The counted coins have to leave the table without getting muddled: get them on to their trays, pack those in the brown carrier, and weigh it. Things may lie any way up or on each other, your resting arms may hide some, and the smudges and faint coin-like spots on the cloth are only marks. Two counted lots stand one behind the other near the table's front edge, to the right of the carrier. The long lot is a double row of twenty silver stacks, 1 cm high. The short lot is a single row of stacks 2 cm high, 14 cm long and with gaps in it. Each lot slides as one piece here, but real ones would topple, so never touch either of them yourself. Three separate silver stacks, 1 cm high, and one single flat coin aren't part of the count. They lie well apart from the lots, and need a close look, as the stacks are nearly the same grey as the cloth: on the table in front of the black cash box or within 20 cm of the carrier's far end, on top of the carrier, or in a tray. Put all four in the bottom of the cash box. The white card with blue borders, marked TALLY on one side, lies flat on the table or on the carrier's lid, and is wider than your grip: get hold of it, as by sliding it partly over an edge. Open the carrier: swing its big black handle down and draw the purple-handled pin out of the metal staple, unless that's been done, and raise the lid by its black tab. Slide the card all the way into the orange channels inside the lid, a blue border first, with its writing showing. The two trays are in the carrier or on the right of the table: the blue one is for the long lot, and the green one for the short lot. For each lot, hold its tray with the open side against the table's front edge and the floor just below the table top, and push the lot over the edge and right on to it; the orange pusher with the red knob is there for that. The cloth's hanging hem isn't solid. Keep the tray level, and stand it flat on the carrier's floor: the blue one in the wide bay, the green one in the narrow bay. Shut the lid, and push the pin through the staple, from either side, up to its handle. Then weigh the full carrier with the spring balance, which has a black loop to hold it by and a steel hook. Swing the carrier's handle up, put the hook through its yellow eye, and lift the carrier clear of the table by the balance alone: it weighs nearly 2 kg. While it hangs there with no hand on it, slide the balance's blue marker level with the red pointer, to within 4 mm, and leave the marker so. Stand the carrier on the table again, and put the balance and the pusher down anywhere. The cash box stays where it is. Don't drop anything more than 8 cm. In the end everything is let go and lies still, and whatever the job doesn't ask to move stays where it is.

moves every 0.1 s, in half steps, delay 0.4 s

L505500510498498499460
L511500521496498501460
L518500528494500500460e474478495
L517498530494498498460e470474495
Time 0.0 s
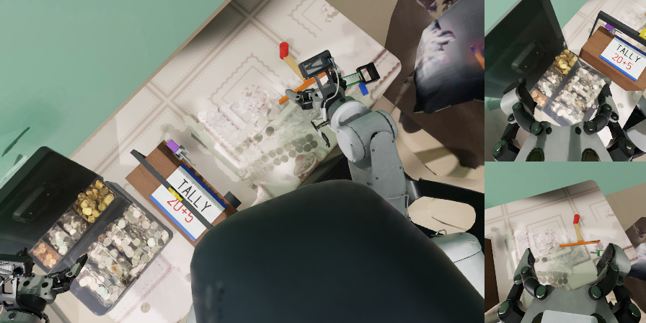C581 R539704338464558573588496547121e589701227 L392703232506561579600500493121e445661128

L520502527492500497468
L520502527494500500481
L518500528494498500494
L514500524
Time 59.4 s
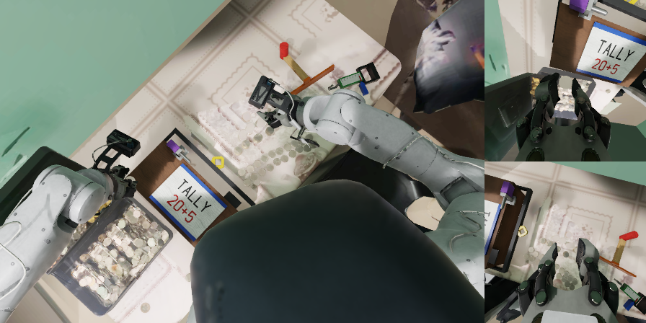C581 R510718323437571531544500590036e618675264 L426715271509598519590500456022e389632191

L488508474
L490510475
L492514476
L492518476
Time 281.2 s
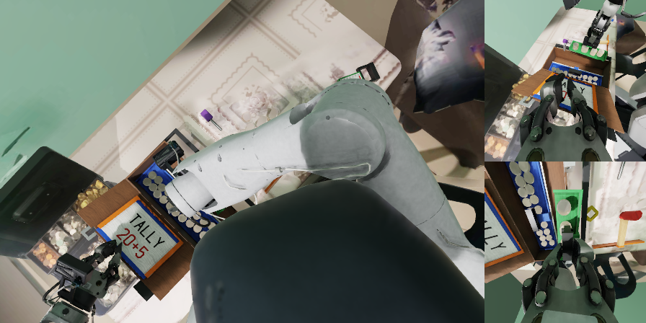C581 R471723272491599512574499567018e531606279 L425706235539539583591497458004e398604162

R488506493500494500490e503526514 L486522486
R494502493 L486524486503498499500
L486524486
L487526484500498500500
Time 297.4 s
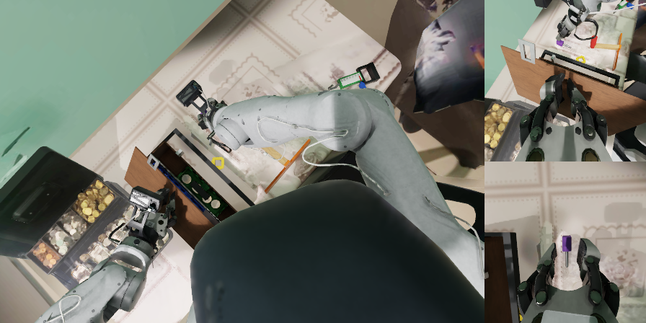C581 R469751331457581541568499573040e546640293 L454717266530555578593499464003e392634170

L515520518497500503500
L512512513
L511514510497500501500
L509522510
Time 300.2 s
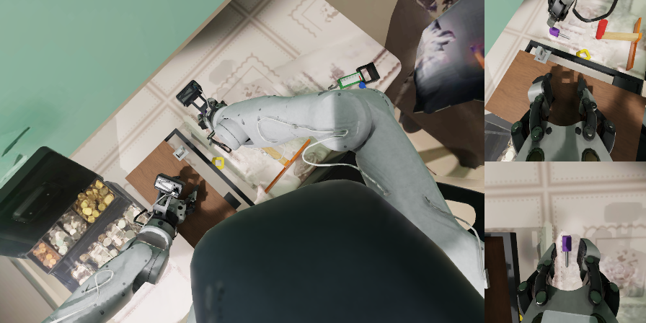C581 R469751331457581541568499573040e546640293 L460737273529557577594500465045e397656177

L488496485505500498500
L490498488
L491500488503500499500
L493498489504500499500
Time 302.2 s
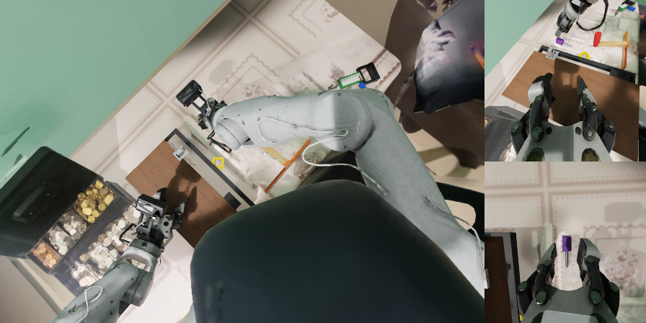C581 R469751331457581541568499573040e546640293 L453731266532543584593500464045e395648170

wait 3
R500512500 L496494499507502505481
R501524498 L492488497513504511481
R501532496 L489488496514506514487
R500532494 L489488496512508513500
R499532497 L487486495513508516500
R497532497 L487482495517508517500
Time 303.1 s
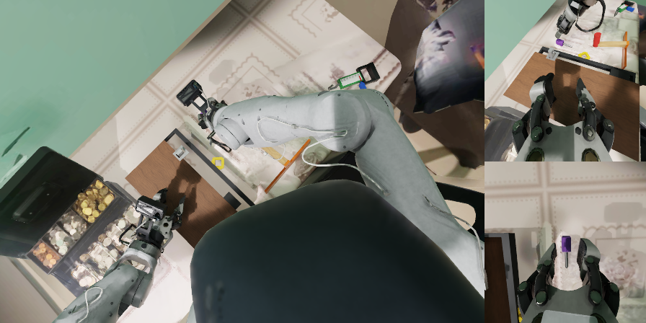C581 R469752331457581541568499573040e546641292 L453730266532541585593503463034e395648170

R497532497 L487482495519508518500
R498520495499498502461 L485480494520510520500
R499510496499498502461 L484478492522512521500
R500502500500500500473 L488484493516508514500
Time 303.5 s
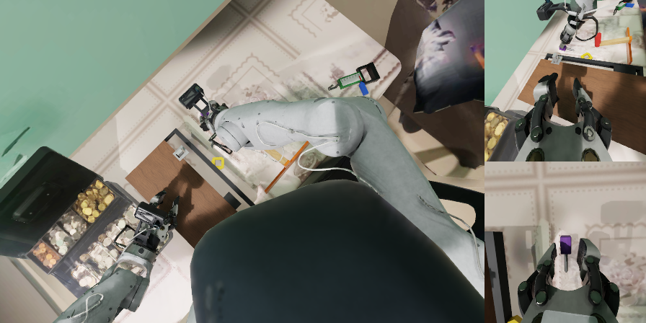C581 R470758331457581541568499573040e545646291 L451727265533535587590517459027e395646169

R502502501500500500478 L487486495515508516500
R501502498500500500478 L485480494522510521500
R501502498500500500478 L485484494517508517500
L488486493515508516500
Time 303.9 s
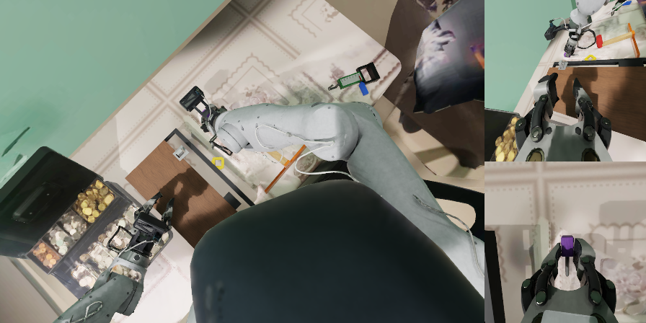C581 R469761331456581540568500573023e544649290 L448723264535527590584534457027e394643169

L487478495522510521500
L487484495517508517500
L487484495515508516500
L485478494521510518500
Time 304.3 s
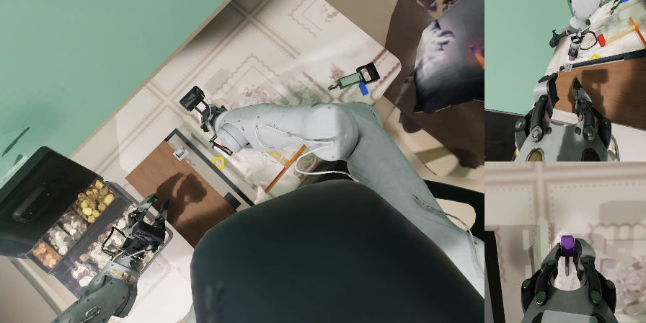C581 R469761331456581540568500573023e544649290 L446719263538520590576549457027e394642168

L486482497518508515500
L485482499519508518500
L484476498522512521500
L485482499517508517500
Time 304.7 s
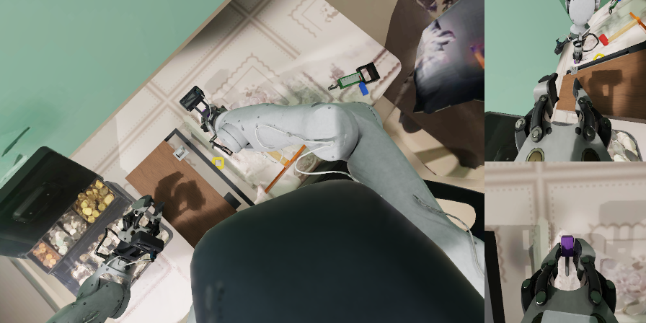C581 R469761331456580540568500573023e544649290 L443715261542512590566564460027e394640168

L485480499519508518500
L486476497522512521500
L484480498517508517500
L485480499518508515500
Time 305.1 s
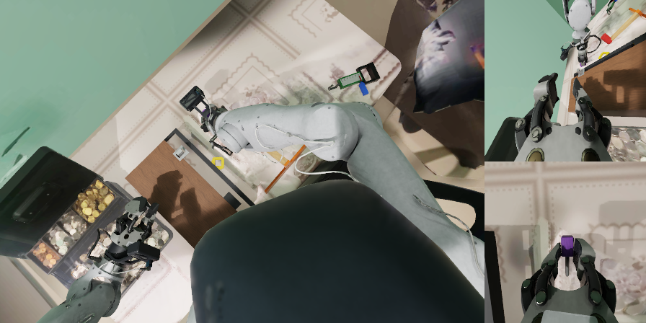C581 R469761331456580540568500573023e544649290 L441712260547506588555576466027e393639168

L488478498521510518500
L485482499519508518500
L487482500516506514500
L488482498516508514500
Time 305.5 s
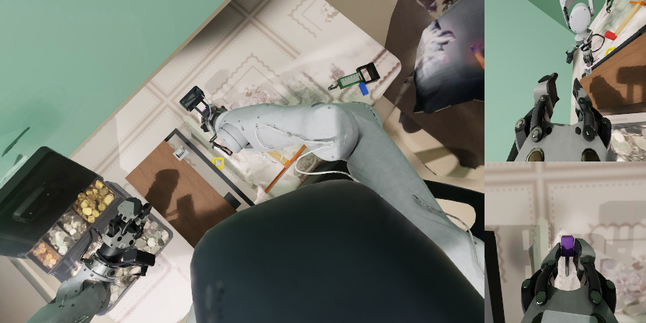C581 R469761331456580540568500573023e544649290 L438708259552501585543586473027e393638168

L488482498516508514500e503500491
L489486500514506514500e503502491
L492490497511504510500
L494490498511504510500
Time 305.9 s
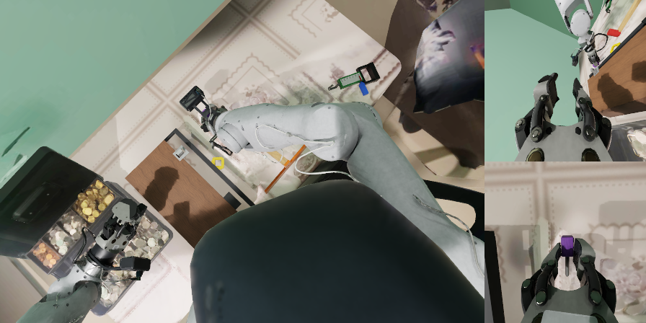C581 R469761331456580540568500573023e544649290 L436704258557496582532593482027e393637168

L494488498511504510500
L492490499510504508500
L493490502510504508500
L493490502510504508500
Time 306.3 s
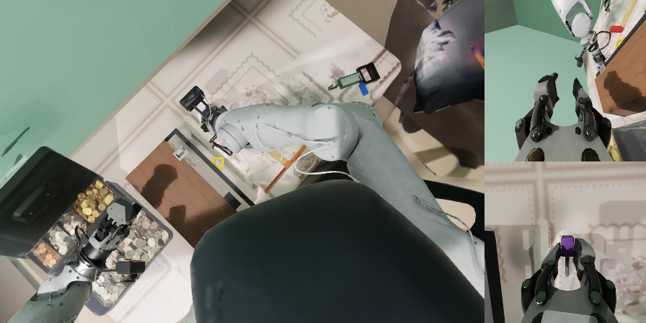C581 R469761331456580540568500573023e544649290 L435702257561494579523597489027e393637167

L497490501507504505500
L496492501506504507500
L496490501508502507500
L493490502510502508500
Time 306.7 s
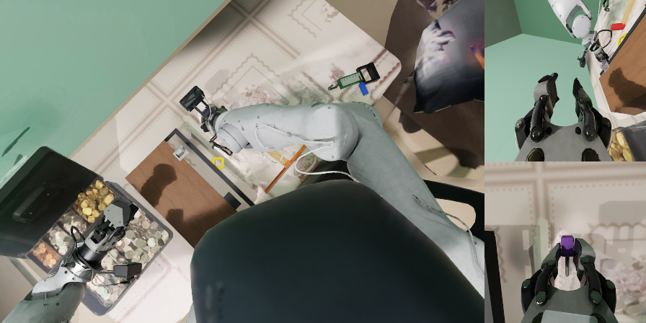C581 R469761331456580540568500573023e544649290 L433700257564493576517598495027e393636167

L494492500508504507500
L494492498508504507500
L494492498508504507500
L494492498508504507500
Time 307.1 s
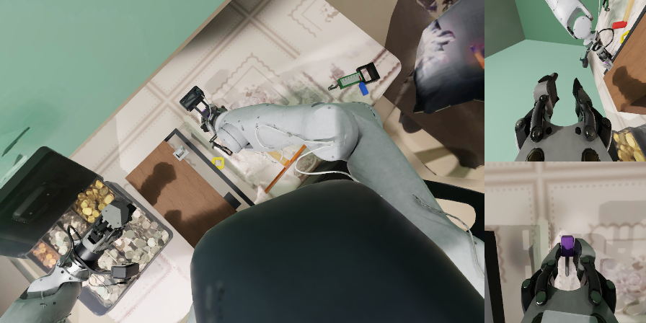C581 R469761331456580540568500573023e544649290 L433698257566492575513599499027e393636167

L496494499507502505500
hold
hold
hold
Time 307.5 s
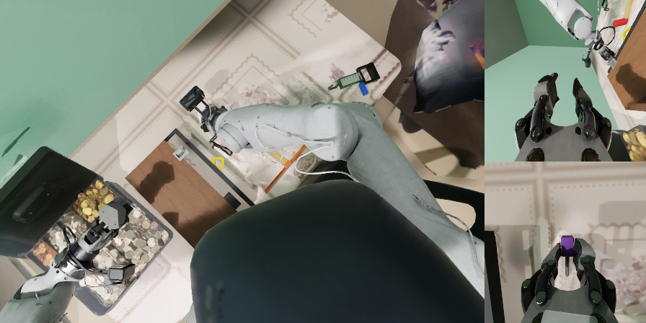C581 R469761331456580540568500573023e544649290 L431697256569492572507600504027e394637165

hold
R486462491
R470422483499500497490
R444414484498500499490
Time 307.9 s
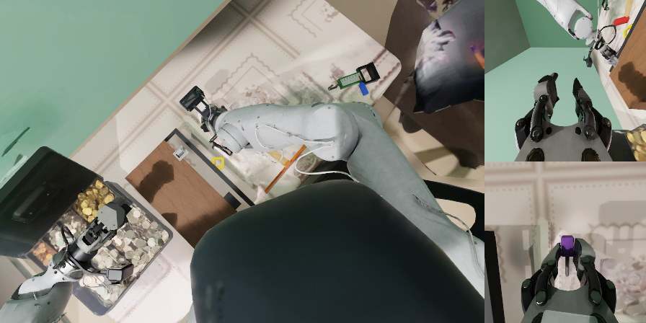C581 R469761331456580540568500573023e544648290 L431696256569491572506600506027e394637164

R431430485498500499490
R429450472497500497490
R449462488
R448460490501500503490
R446458484498502499490
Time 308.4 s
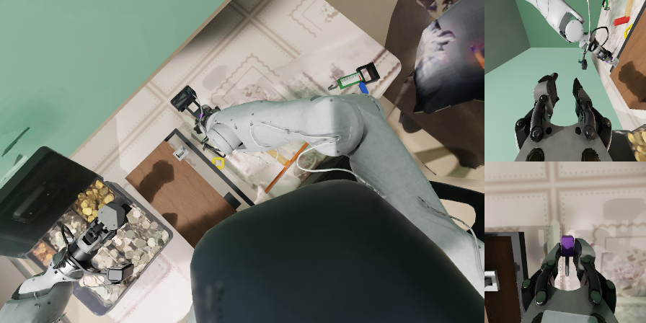C581 R465752326460583538568500573023e542641290 L431696256569491571506600506027e394638164

R429448474498500499490
R447462487e481500487
R451464488500498500490e485504488
R456468486
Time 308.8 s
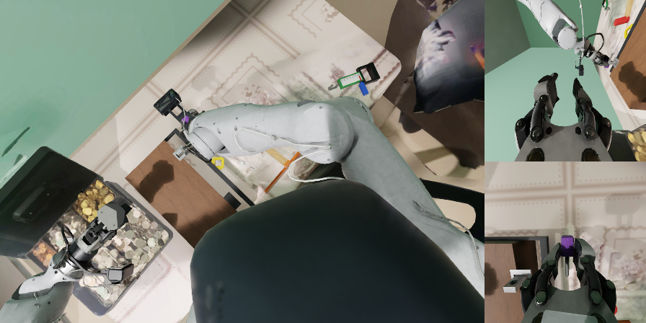C581 R456747321463586536569500573023e536639287 L431696256569491571506600506027e394638164

R450464486499500502490
R458468487500500500490
R464472493
R472476496e492508493
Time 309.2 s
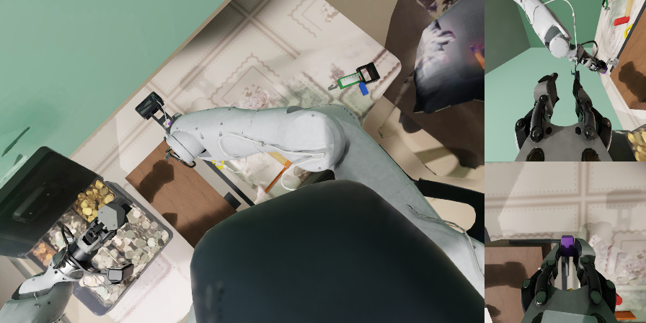C581 R447741316465587534568500573023e532638284 L431696256569491571506600506027e394638164

R482490498499502502490e499516497
R489502496
R491504501
R490502498
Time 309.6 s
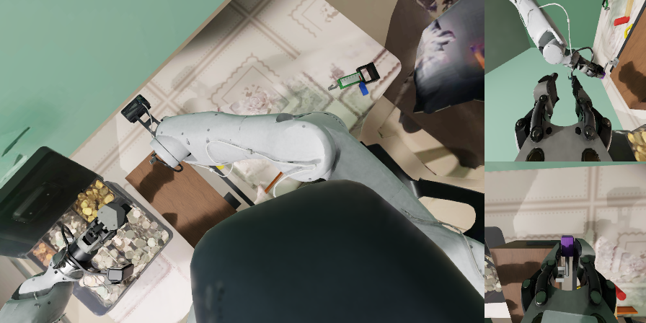C581 R441737312466588533568499573023e527639280 L431696256569491571506600506027e394638164

R490502498
R491502501
R490500503502500501490e503520497
R492496505e504516499
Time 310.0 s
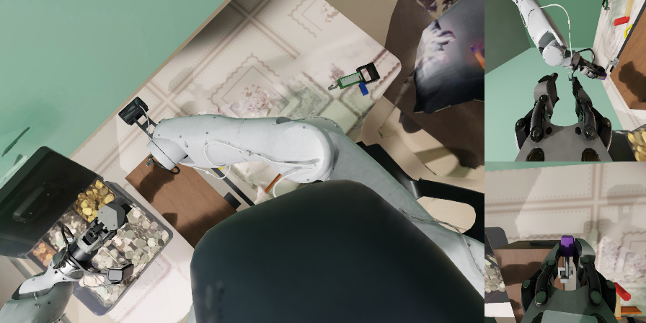C581 R440739311466589532569500572023e527641280 L431696256569491571506600506027e394638164

R494494504
R496492511
R496490511
R497490509
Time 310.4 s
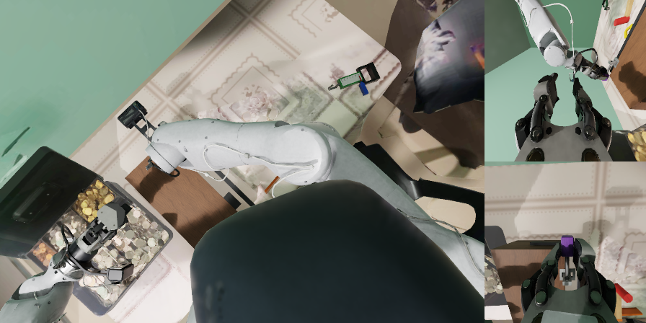C581 R439741309467589532568499573023e527644279 L431696256569491571506600506027e394638164

R495490509
R495490509
R495490509
R495490509
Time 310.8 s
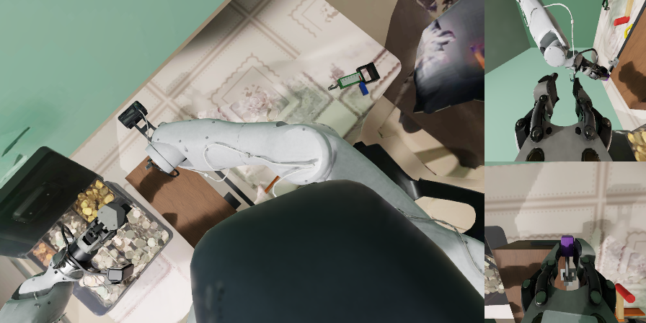C581 R439741309467589532569500573023e527645279 L431696256569491571506600506027e394638164

R495490509
R495490509
R495492509
R498496506
R499496504
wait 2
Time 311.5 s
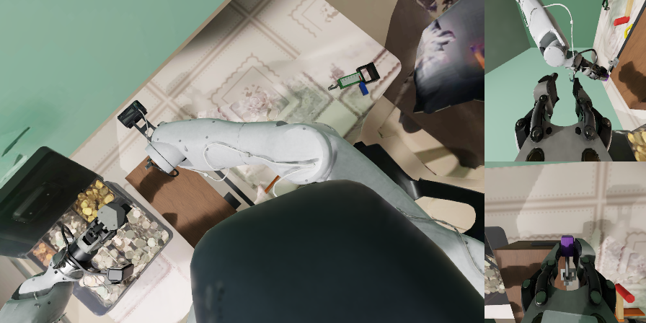C581 R439740310466589532569500573023e527645279 L431696256569491571506600506027e394638164

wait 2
R507500492
R517500483
R526500475
R530498475
R527500474
R523500479
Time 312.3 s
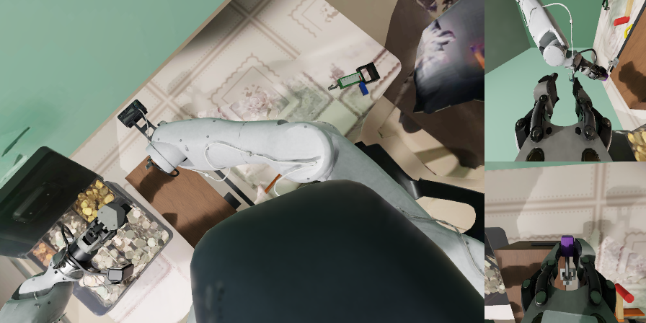C581 R439740309466588533569500572023e528644280 L431696256569491571506600506027e394638164

R519500483
R516500487
R512500490
R512500491
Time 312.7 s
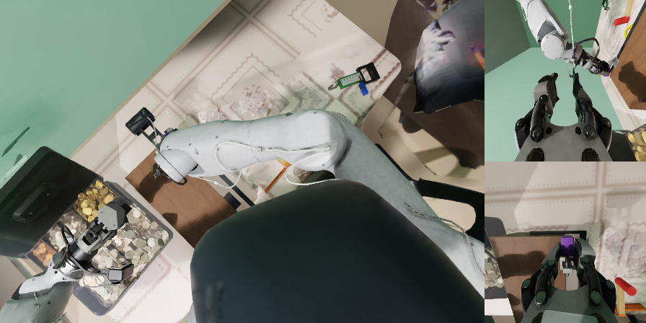C581 R444740304466588533569500572023e533642284 L431696256569491571506600506027e394638164

R512500491
R512500491
R509500493
R506500496
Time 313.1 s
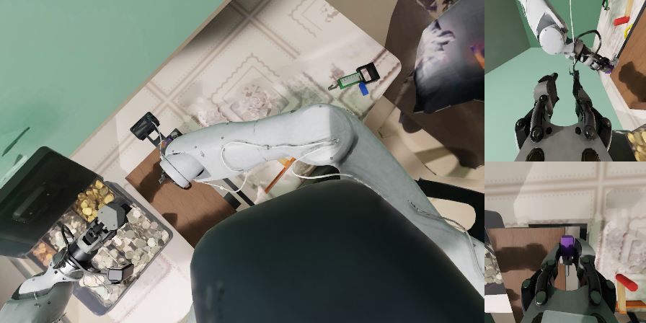C581 R447740301466588532569500573023e535641286 L431696256569491571506600506027e394638164

R503500497
R501500496
R499500496
R499500496
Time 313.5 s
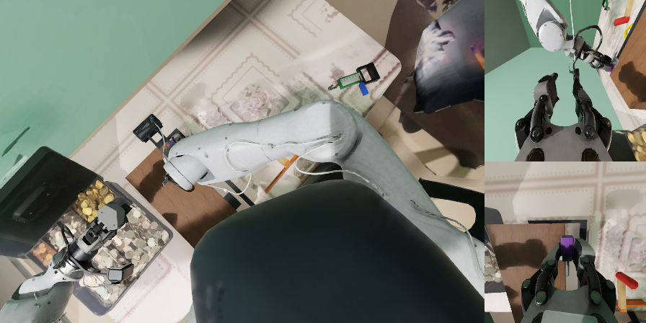C581 R449740300465588533569500572023e536641287 L431696256569491571506600506027e394638164

R501500496
R501500496
R499500496
R499500496
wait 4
R499500496500500500514
R499500497500500500514
R499500497500498500512
hold
hold
hold
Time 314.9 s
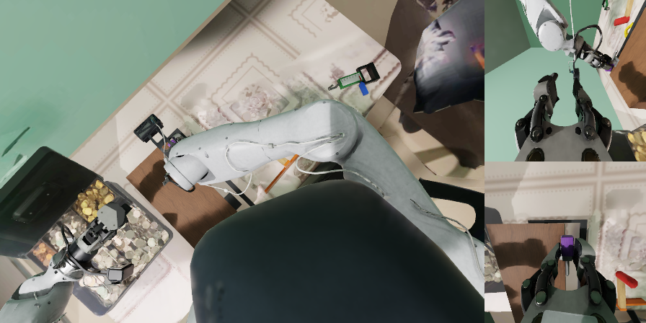C581 R449739300466588533569500572028e537641287 L431696256569491571506600506027e394638164

hold
R523470485495500502505
R546440468490500505505
R560456469479498511500
R567488475473498516500
R555506490479502510500e561486525
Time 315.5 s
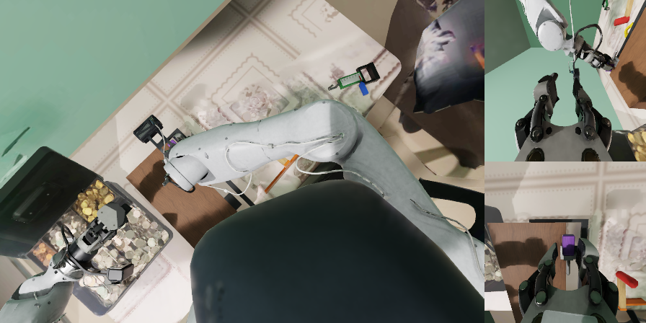C581 R450739299466588532569501573036e538640288 L431696256569491571506600506027e394638164

R552514487479502510500e555492518
R556520480477498511500
R555522488480500508500
R554524486479500510500
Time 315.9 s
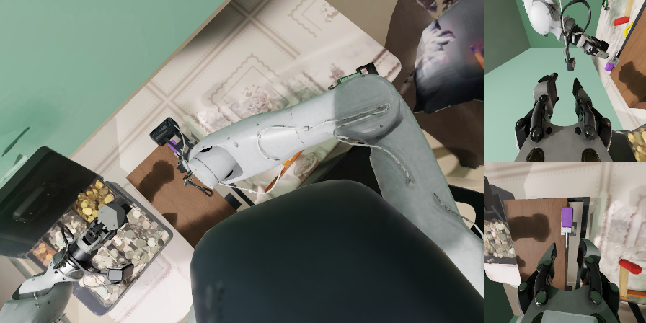C581 R460733292458589518566516573040e553636296 L431696256569491571506600506027e394638164

R558526476474498512500
R555526484478500507500
R554524486480502508500
R550522480479500511500
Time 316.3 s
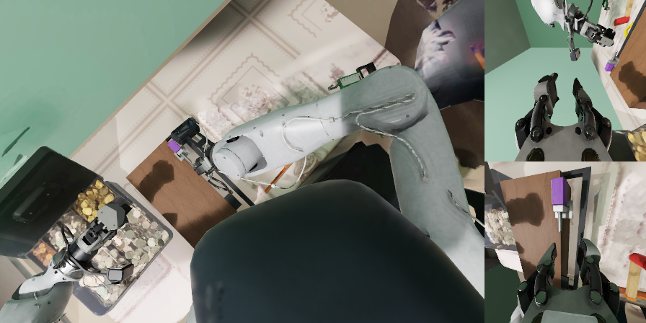C581 R469736288451587504563532571040e564636298 L431696256569491571506600506027e394638164

R556528482478500507500
R534518493488500504500
R525512496490502503500
R524510492490500505500
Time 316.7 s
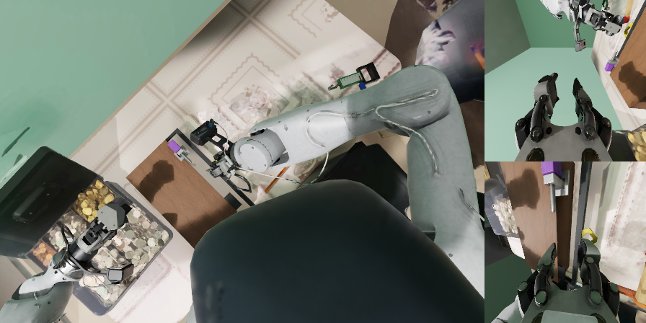C581 R478739283444582490559548566040e575639299 L431696256569491571506600506027e394638164

R529514491490500503500
R525514496490502503500
R518510496492502504500
R518510498495500502500
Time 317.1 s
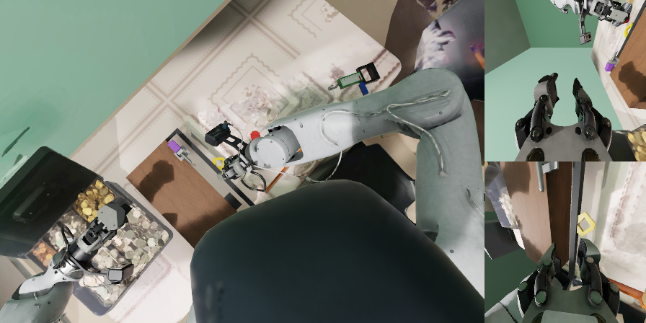C581 R485742281441579481556556561040e582641299 L431696256569491571506600506027e394638164

R517510495496500501500
R516510497496500501500
R514508497493500502500
R511506500
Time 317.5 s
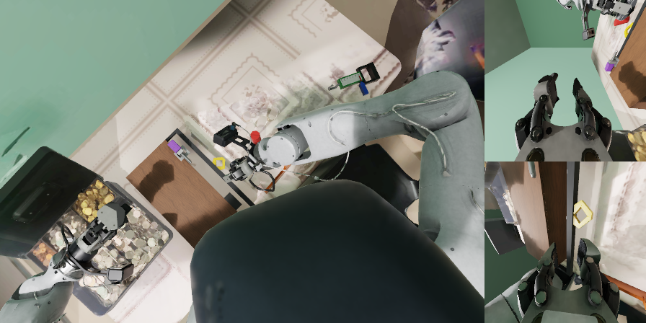C581 R489744279439576477554561558040e586643298 L431696256569491571506600506027e394638164

R506506502
hold
hold
hold
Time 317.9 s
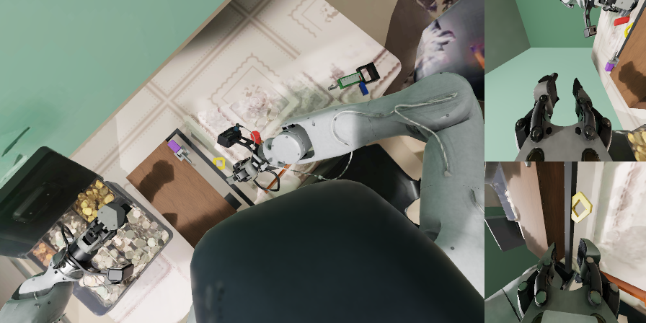C581 R491745278438574473553564556040e587644297 L431696256569491571506600506027e394638164

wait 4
R486518493
R473536488
R465542481
R463540480
R475522487500500500484
R490506492499500502484
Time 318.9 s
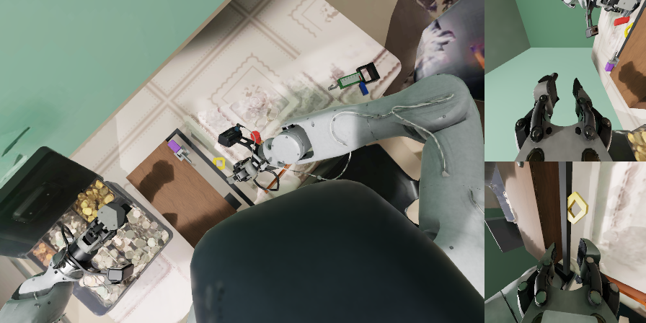C581 R490748278438574474554564555040e586646297 L431696256569491571506600506027e394638164

R497498501502500501490
hold
hold
hold
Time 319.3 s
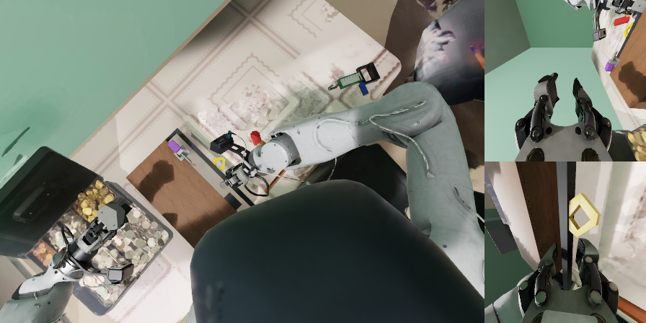C581 R485754275438574473553564555030e580651296 L431696256569491571506600506027e394638164

hold
R493462495503500497500
R489426490507500494500
R473404480508500496500
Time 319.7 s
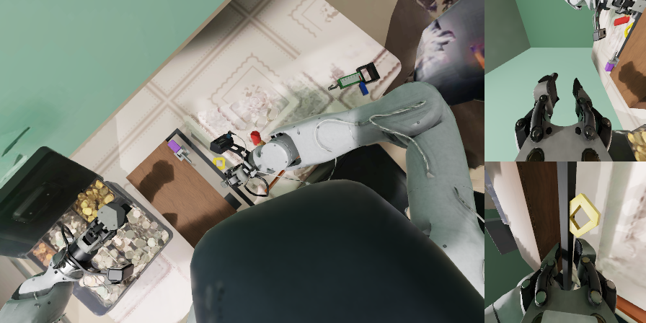C581 R485754275438574474553564555025e580650297 L431696256569491571506600506027e394638164

R461402467508498496500
R451412452508498496500
R444420443508496496500
R445440440506496496500e440474501
R448456445506496496500e439482499
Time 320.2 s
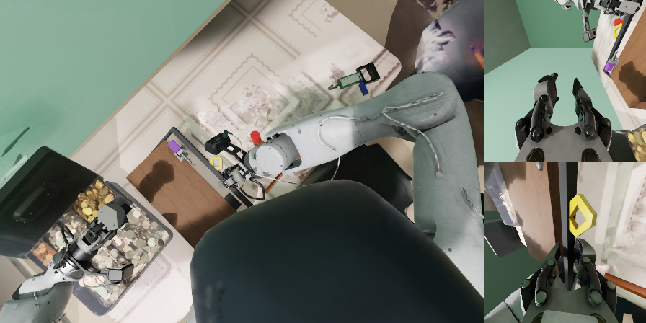C581 R483742273443579479558558557025e580643298 L431696256569491571506600506027e394638164

R458470453506496496500
R474480467
R478490473
R479496475501500498500
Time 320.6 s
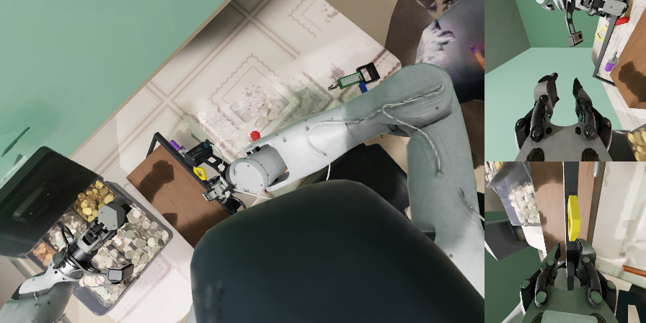C581 R474729265446583483561552560025e572637299 L431696256569491571506600506027e394638164

R476496472
R479496475
R484496479501498498500
R487496483
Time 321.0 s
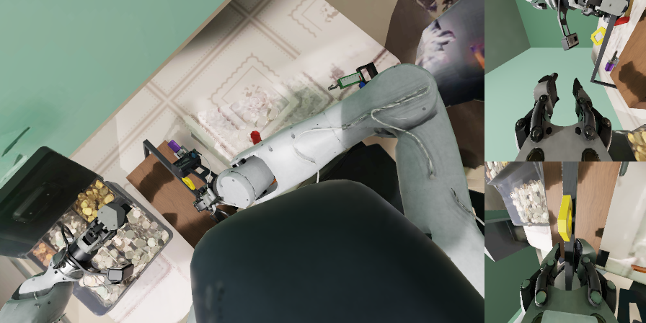C581 R469726259448584485561549562025e565637299 L431696256569491571506600506027e394638164

R487496483
R488498485
R488498485501500498500
R490498488
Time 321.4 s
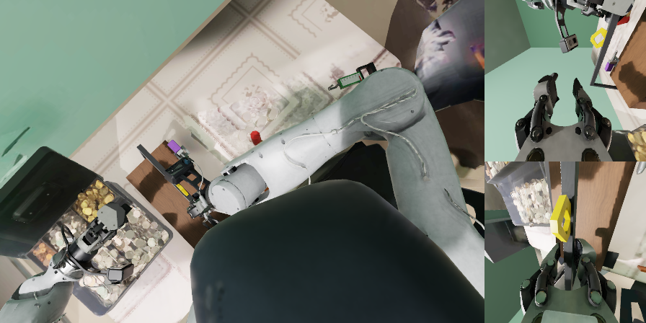C581 R465725256449585486561547563025e561638298 L431696256569491571506600506027e394638164

R493498489498500499517
R496498494497500501517e494492500
R499500497499500502511e494492500
hold
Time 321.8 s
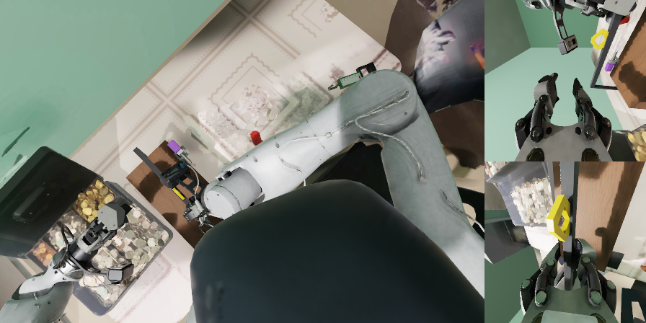C581 R464725254450585487562546564025e558638297 L431696256569491571506600506027e394638164

hold
hold
hold
hold
